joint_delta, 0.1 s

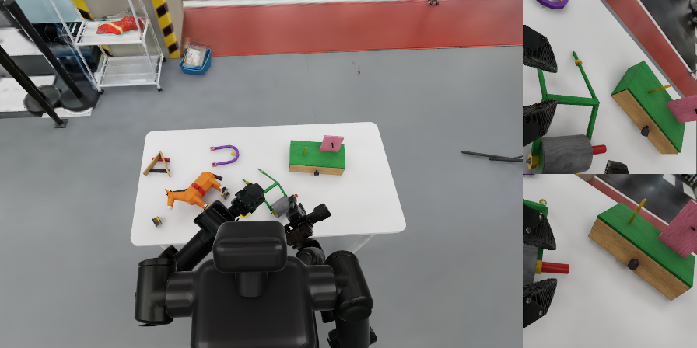R joints 23 -11 16 -127 -62 2 -52, 410 -185 86, 77 -12 -62, -57 -56 -60, 36. L joints -14 19 -44 -132 -2 75 -6, 444 -23 125, 66 -41 -63, -69 -66 -30, 34. Camera -96 -15 1280, 47 -2 -88, -3 -100 0

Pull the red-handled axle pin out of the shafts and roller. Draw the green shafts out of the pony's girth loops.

R479486514507466481468499 L456486476525505530483499
